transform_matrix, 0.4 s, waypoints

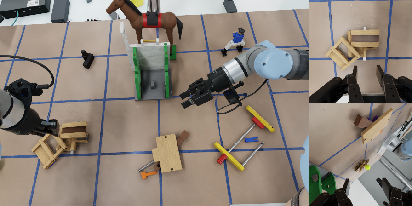R 466 -93 143, -33 86 -40, -77 1 64, 65. L 350 344 193, 0 0 -100, 1 -100 0, 39. Camera 175 -20 791, 40 4 -91, -2 -100 -5
right matrix: -0.552 -0.767 -0.327 0.466 -0.517 0.007 0.856 -0.093 -0.654 0.641 -0.401 0.143; gripper: 0.065
left matrix: 1.000 0.006 0.001 0.350 0.006 -1.000 -0.002 0.344 0.001 0.002 -1.000 0.193; gripper: 0.039

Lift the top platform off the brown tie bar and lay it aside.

right matrix: -0.560 -0.754 -0.343 0.454 -0.541 0.020 0.841 -0.094 -0.627 0.656 -0.419 0.147; gripper: 0.066
